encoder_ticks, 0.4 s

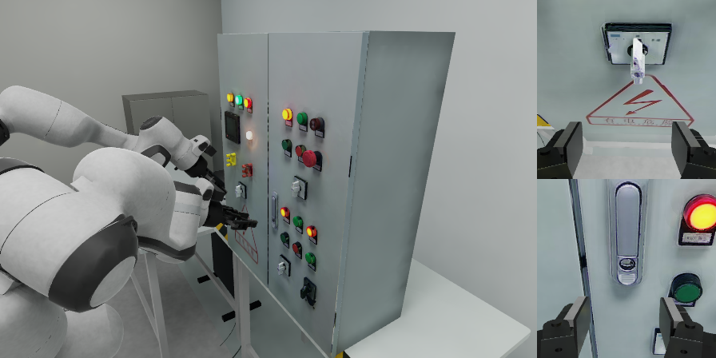R joints 89 -33 -56 -147 -116 130 67, 519 -27 338, 91 0 -42, 0 -100 1, 45. L joints 14 -27 -23 -150 -8 162 -49, 525 193 355, 62 3 -79, 3 -100 -2, 56. Camera 106 -818 835, 48 79 -38, 85 -52 0
3061,1672,1408,376,725,3531,2812,45,2212,1744,1789,344,1954,3896,1493,56

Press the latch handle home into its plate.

3059,1661,1410,377,734,3531,2802,45,2212,1744,1790,344,1954,3896,1493,56
